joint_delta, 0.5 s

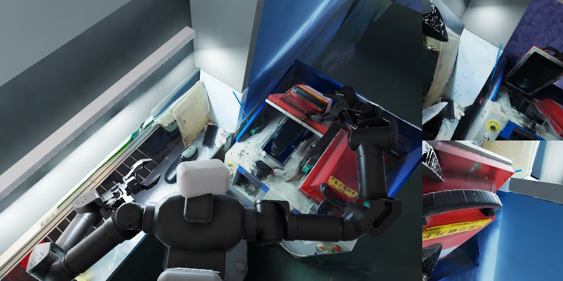R joints 2 -92 -34 -96 -48 38 60, 521 -453 506, 68 44 -59, 69 -65 31, 92. L joints 80 46 44 -130 -16 -42 5, 271 234 285, 70 -71 -9, -41 -30 -86, 92. Camera -130 -47 1351, 46 3 -89, 6 -100 0

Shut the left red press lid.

R504684421328635599517501
